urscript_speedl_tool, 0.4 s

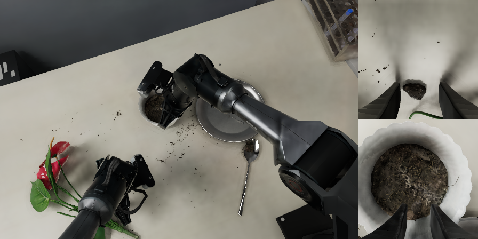R -15 661 315, -19 97 18, 49 -7 87, 24. L -171 734 92, -26 96 -7, 46 6 -89, 41. Camera 749, 0 92 38, 100 0 0

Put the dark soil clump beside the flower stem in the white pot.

speedl(in_tool([-0.008, 0.027, -0.084, -0.02, -0.03, -0.09]), a=5) # right
rq_move(194) # right
speedl(in_tool([0.001, 0.000, 0.001, 0.01, 0.00, 0.02]), a=5) # left
rq_move(255) # left
